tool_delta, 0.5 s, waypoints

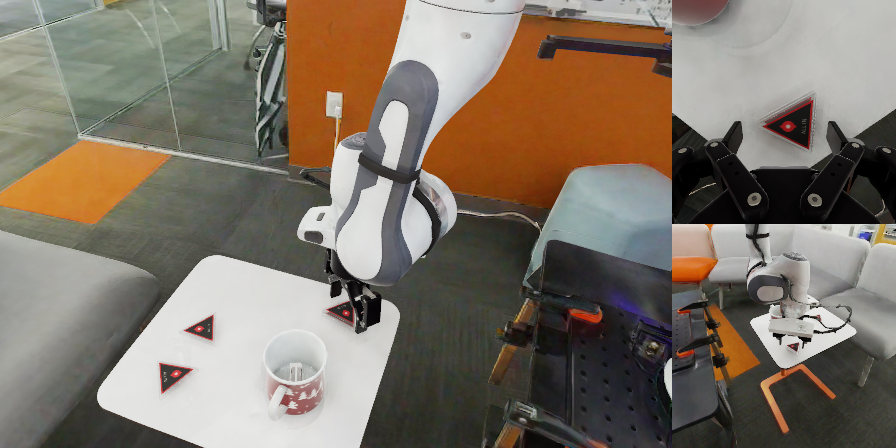R 53 611 525, 0 100 0, -48 1 88, 88. Camera 632, 3 61 79, 100 -5 0

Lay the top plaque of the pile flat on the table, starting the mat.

R501501501500500500460
